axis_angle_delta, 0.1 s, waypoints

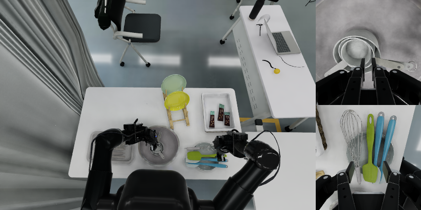R 289 -341 158, 0 0 -100, -100 -4 0, 60. L 342 16 78, -5 -26 -96, 100 0 -5, 14. Camera 75 -9 1268, 41 2 -91, 4 -100 -1

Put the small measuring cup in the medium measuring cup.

right position: 0.0 0.0 0.0; rotation: -0.68 -0.22 0.70 0.4; gripper: 6.0
left position: -0.1 0.4 1.5; rotation: -0.06 0.68 -0.73 0.1; gripper: 1.4
